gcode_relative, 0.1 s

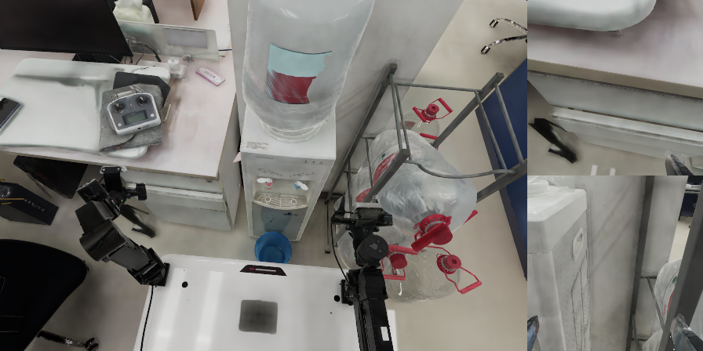R 244 -291 162, 100 1 -6, 1 -100 3, 88. L 282 470 32, 76 8 -65, 10 -99 0, 87. Camera -124 -29 965, 46 3 -89, 9 -100 1

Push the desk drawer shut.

M2
